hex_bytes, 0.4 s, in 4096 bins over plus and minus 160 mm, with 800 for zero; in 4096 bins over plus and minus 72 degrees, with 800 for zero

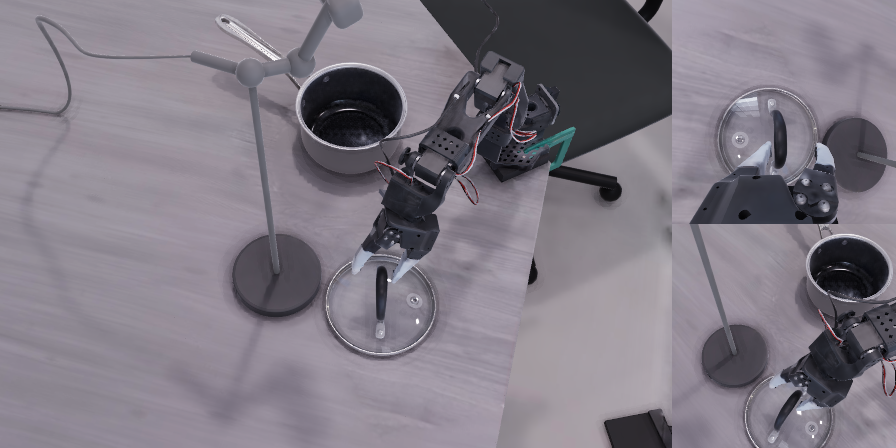R 61 907 475, -26 89 -37, -97 -24 8, 41. Camera 990, 0 86 51, 100 0 0

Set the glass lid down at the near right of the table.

7FC7EF8EB8057FC805A9D
